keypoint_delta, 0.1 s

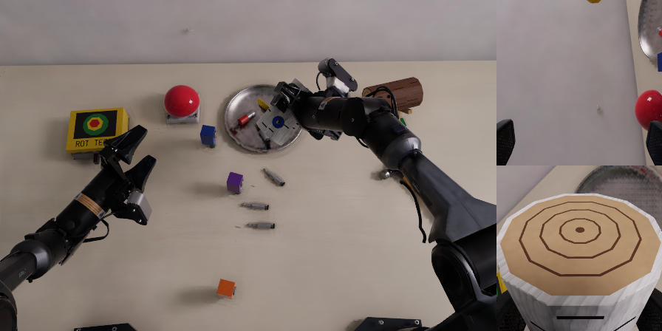R 83 678 442, -43 74 52, 73 62 -27, 70. L -199 661 346, 54 9 84, -6 100 -7, 97. Camera 876, 0 90 43, 100 0 0

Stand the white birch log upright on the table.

R484472494497500487459484499 L502501504501504499499495501
